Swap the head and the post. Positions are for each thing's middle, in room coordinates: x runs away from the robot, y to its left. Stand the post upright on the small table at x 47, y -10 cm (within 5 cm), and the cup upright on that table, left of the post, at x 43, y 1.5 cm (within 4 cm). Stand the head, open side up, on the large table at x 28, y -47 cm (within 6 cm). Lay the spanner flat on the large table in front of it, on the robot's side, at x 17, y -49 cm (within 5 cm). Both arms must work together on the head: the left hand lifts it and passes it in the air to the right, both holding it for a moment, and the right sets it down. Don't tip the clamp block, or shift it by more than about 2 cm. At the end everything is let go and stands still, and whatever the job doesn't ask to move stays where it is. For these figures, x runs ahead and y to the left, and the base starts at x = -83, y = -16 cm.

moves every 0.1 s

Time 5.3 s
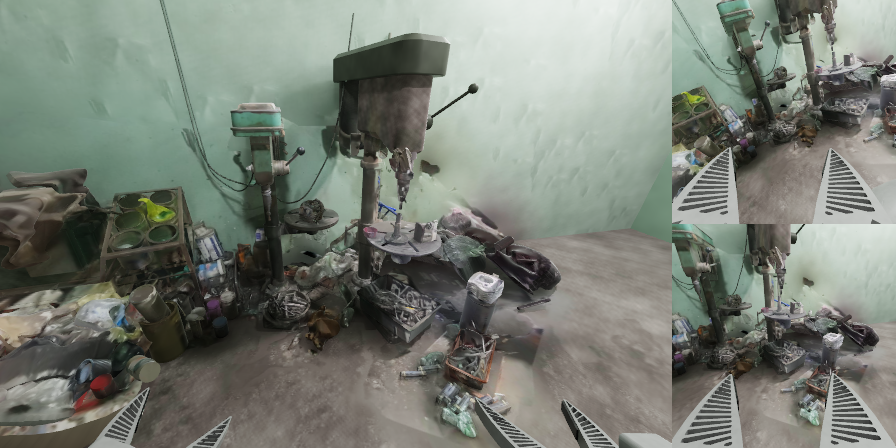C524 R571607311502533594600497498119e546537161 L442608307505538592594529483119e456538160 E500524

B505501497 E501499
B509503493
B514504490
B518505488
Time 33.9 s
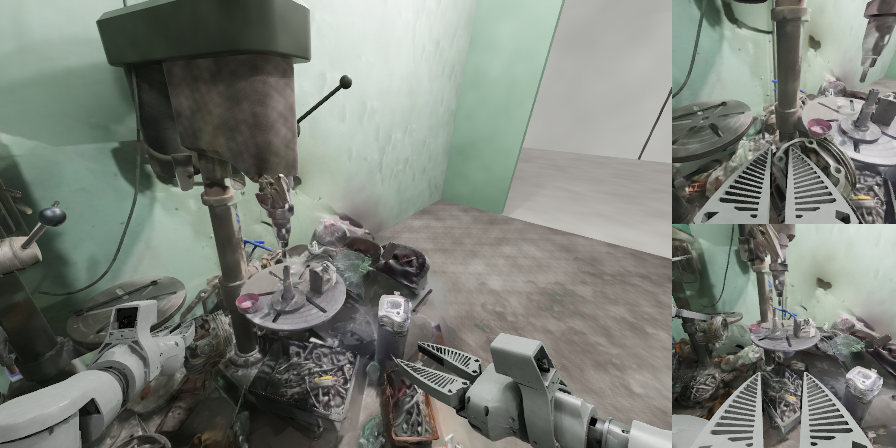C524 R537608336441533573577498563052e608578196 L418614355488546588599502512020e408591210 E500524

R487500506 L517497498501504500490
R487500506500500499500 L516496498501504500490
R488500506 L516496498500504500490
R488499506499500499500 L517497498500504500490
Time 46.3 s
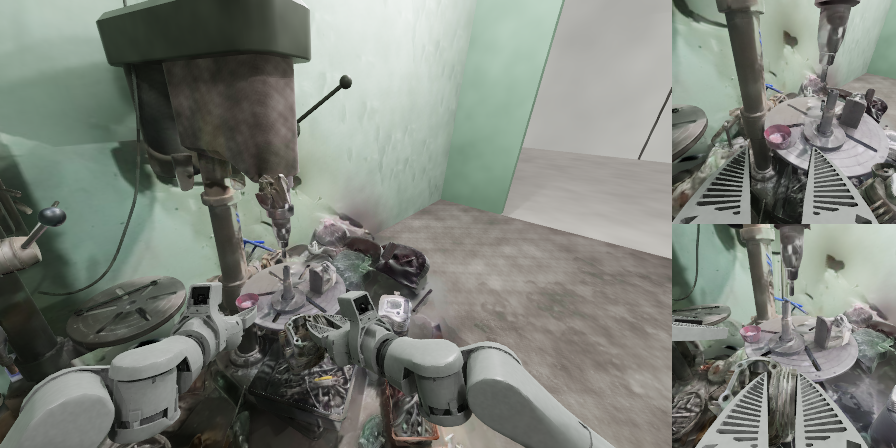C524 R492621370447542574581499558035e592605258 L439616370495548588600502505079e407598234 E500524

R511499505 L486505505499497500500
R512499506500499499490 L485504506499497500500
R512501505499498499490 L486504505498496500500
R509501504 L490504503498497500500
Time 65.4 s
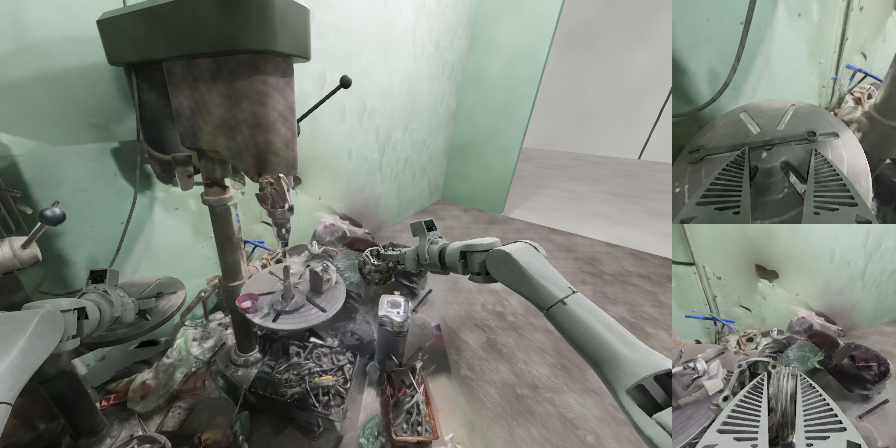C524 R542611433461542582590500543035e594588290 L360631392473556578596509526079e399591252 E500524

R502499501 L503501487500509501500e484486477
R502499501 L502501487500508501500
R501499501 L501501487499508501500
R501499501 L502501487499508500500
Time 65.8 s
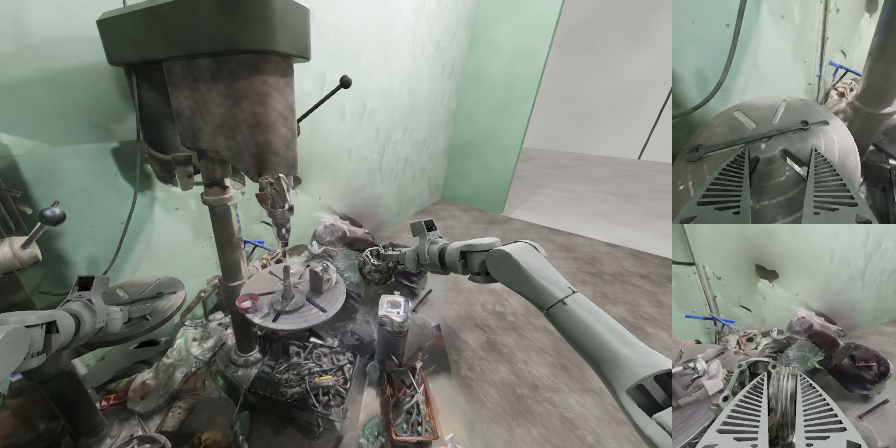C524 R542611433461542582590500543035e594588290 L361631387483556581598510514079e394586244 E500524

R502499501 L501501490500507500500
R502499501 L500501492500505500500
R501499501 L499495495
R501499501 L499489497
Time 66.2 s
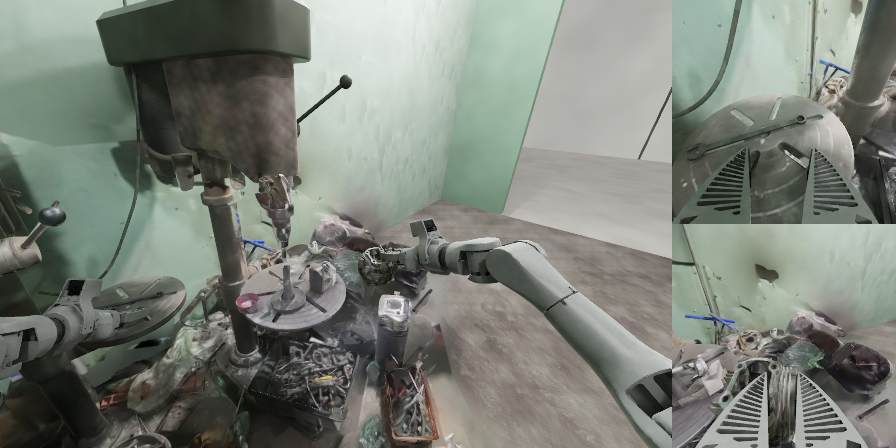C524 R542611433461542582590500543035e594588290 L360630385487556582599510509079e392583240 E500524

R502499501 L500489499500499500500
R502499501 L501490499500495500500
R501499501 L501489500501492500500
R501499501 L503490501502488499460
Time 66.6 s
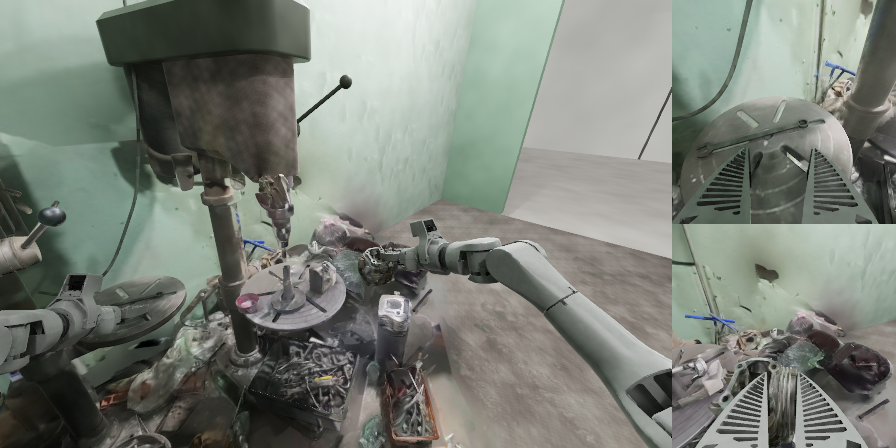C524 R542611433461542582590500543035e594588290 L361627384480556580598510517069e395587242 E500524

R502499501 L504494501502483498460
R502499501 L507496501502482498474
R501499501 L510497503502482498500
R501499501 L507496502502481498500
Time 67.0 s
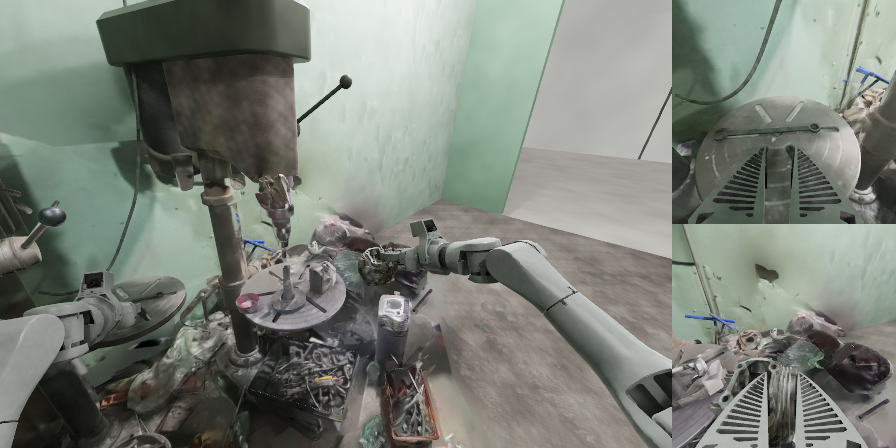C524 R542611433461542582590500543035e594588290 L363627383463555574592509539034e406598249 E500524

R502499501 L508496503502481497500
R502499501 L508497503502481497500e540516530
R501499501 L509497503503481498500e538511529
R501499501 L507497502503481498500
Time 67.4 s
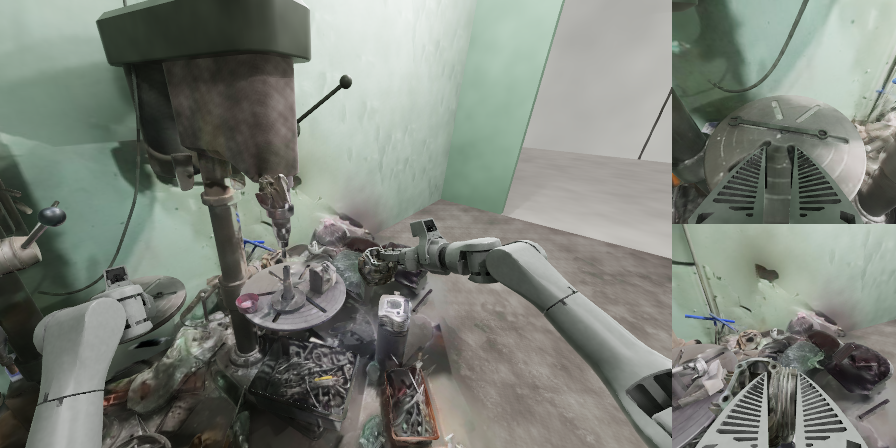C524 R542611433461542582590500543035e594588290 L367627383443555561575506565034e424605262 E500524

R502499501 L507498502502481497500
R502499501 L507497503502481497500
R501499501 L508496503503481498500
R501499501 L508497503503481498500e549491535
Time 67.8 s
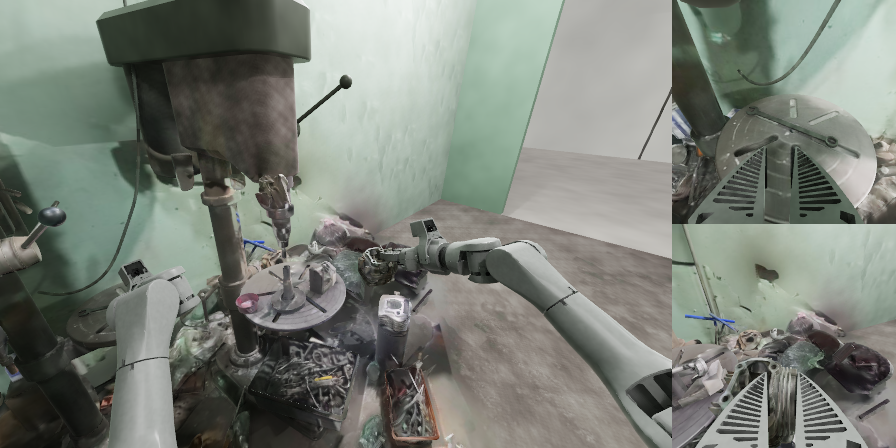C524 R542611433461542582590500543035e594588290 L369627383429555543554504584034e439605274 E500524

R502499501 L508498502502481498500e549486537
R502499501 L512499507502490497500
R501499501 L507497506502497498500
R501499501 L498498499
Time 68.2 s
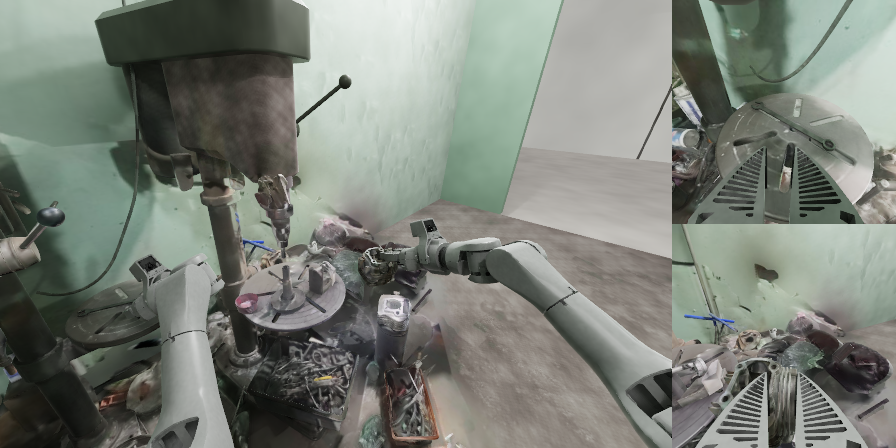C524 R542611433461542582590500543035e594588290 L372627385425556536544501590034e449602282 E500524

R502499501 L498498498
R502499501 L498498498
R501499501 L498498498
R501499501 L498498498
R502499501 L498498498
R502499501 L498498499
R501499501 L498498500
